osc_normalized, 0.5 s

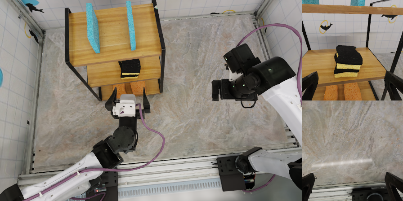R 244 -226 212, 15 -1 -99, -10 -100 -1, 95. L 272 113 263, 99 -12 -3, -11 -99 2, 91. Camera 28 58 873, 32 -2 -95, -9 -100 -1

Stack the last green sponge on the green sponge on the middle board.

[0.000, 0.000, 0.000, 0.000, 0.000, 0.000, -1.00, 0.000, 0.002, -0.002, 0.005, 0.001, -0.001, -0.92]
